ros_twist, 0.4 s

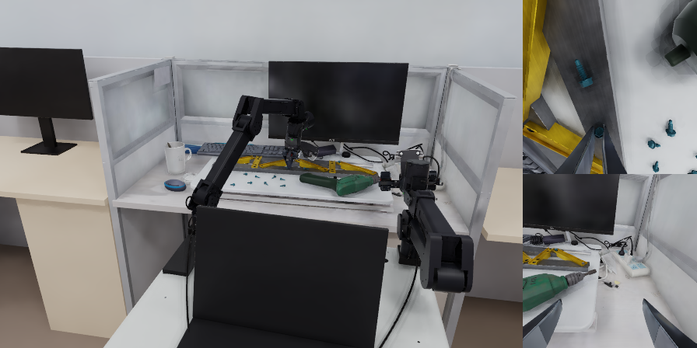R 243 -293 111, 99 2 -11, 3 -99 11, 88. L 443 106 32, 14 10 -99, -99 4 -13, 9. Camera -964 -97 593, 90 20 -39, 22 -98 1

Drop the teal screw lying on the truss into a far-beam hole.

right_twist: {linear: {x: 0.000, y: 0.000, z: 0.000}, angular: {x: 0.00, y: 0.00, z: 0.00}}
right_gripper: {position: 0.088}
left_twist: {linear: {x: 0.049, y: -0.077, z: 0.072}, angular: {x: -0.58, y: -0.36, z: 0.22}}
left_gripper: {position: 0.000}
